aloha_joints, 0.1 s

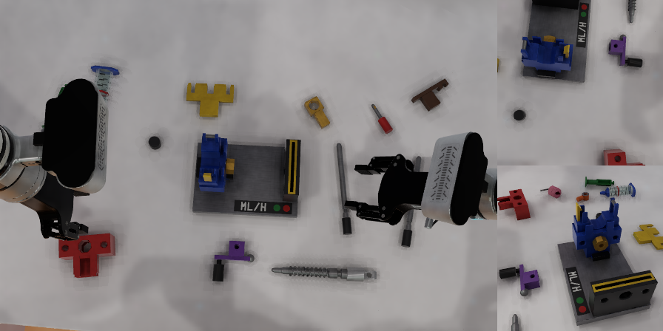R joints 21 108 -79 -67 -113 -82 95, 349 -136 78, 18 66 -73, 97 -25 0, 45. L joints -44 -66 119 99 92 87 217, 285 216 183, -5 -14 -99, -99 -8 6, 40. Camera 158 9 917, 25 1 -97, 4 -100 0
[-0.773, -1.155, 2.077, 1.719, 1.609, 1.520, 3.781, 0.62, 0.358, 1.887, -1.387, -1.177, -1.974, -1.428, 1.664, 0.71]

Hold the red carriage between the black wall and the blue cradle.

[-0.613, -1.144, 2.133, 1.773, 1.734, 1.430, 3.811, 0.73, 0.358, 1.887, -1.387, -1.177, -1.974, -1.428, 1.664, 0.70]
